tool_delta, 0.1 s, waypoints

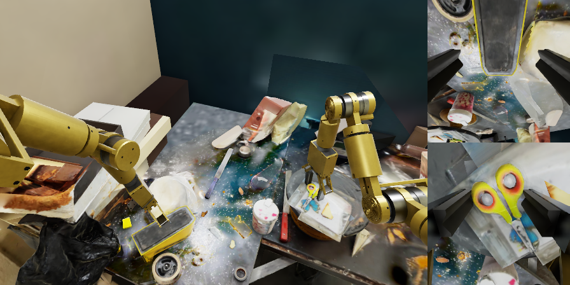R 371 741 571, 14 99 3, 31 -1 -95, 62. L -166 712 449, 21 97 15, -58 0 81, 89. Camera 879, 0 66 75, 100 0 0

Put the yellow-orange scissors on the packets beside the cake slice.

R500500501501499500490 L500500500501498500502
